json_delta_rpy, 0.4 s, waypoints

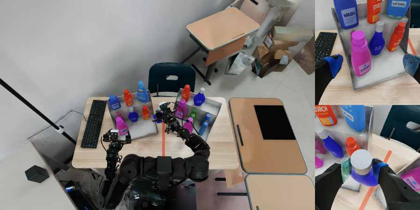R 396 33 303, 75 42 -50, 49 -87 -1, 29. L 255 275 288, 94 -1 -34, -1 -100 -1, 92. Camera -180 11 1345, 51 3 -86, 3 -100 -2

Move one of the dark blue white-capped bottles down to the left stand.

{"right": {"position": {"x": -9.6, "y": 60.8, "z": -52.7}, "rotation": {"roll": -0.5, "pitch": 0.0, "yaw": 2.6}, "grip": 0.00}, "left": {"position": {"x": -0.1, "y": 0.1, "z": -0.1}, "rotation": {"roll": -0.1, "pitch": 0.1, "yaw": 0.0}}}
